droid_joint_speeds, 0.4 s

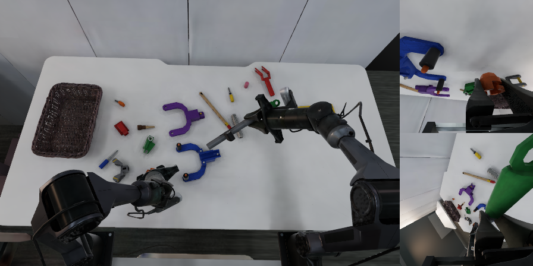R joints 1 93 -56 55 45 7, 358 -167 189, 34 62 -70, -54 -49 -69, 22. L joints -60 105 -36 57 38 43, 220 151 50, 45 22 -87, -46 89 -1, 42. Camera -9 15 903, 41 -3 -91, -1 -100 3

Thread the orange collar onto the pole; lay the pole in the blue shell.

[-0.42, 0.49, -0.04, 0.03, 0.06, 0.38, 1.00, 0.00, 0.00, 0.00, 0.00, 0.00, 0.00, 1.00]
